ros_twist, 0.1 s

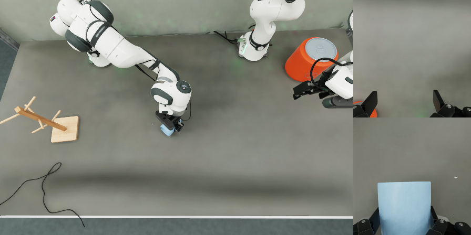R 525 -41 43, 22 -24 -94, -71 -70 2, 74. L 542 489 440, -5 -2 -100, 0 -100 2, 89. Camera 820 42 1047, -33 -4 -94, 1 100 -5

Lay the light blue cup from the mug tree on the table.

right_twist: {linear: {x: 0.000, y: -0.001, z: -0.023}, angular: {x: 0.00, y: 0.00, z: 0.00}}
right_gripper: {position: 0.034}
left_twist: {linear: {x: 0.000, y: 0.000, z: 0.000}, angular: {x: 0.00, y: 0.00, z: 0.00}}
left_gripper: {position: 0.089}
